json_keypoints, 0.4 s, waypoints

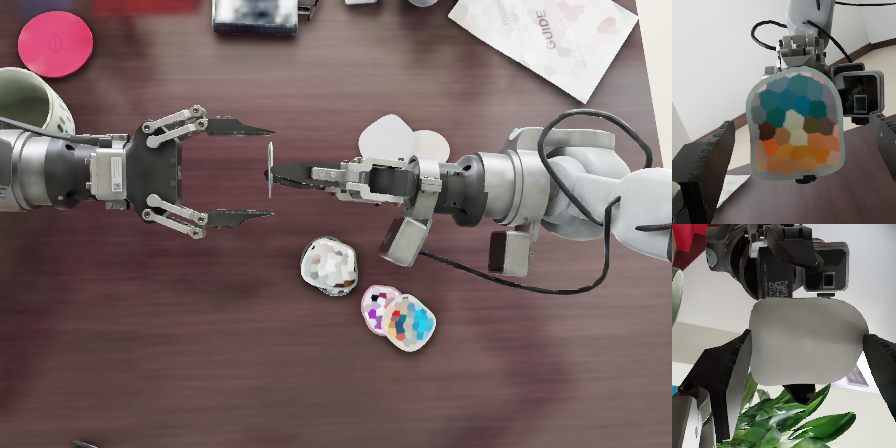R 367 -24 217, 6 99 13, -26 -11 96, 57. L 367 -13 215, -3 -100 8, -96 1 -26, 67. Camera 156 -20 872, 24 -8 -97, -2 -100 8
{"right": {"points": [360.1, -143.1, 201.2, 377.2, -20.1, 179.5, 357.3, -28.5, 253.8]}, "left": {"points": [371.4, 106.6, 205.3, 325.1, -12.4, 203.9, 409.4, -13.3, 227.0]}}

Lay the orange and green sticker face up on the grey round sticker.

{"right": {"points": [360.0, -142.8, 201.2, 375.7, -20.3, 184.2, 358.3, -27.7, 249.0]}, "left": {"points": [370.9, 109.9, 205.6, 326.8, -9.8, 206.0, 410.3, -9.3, 228.3]}}
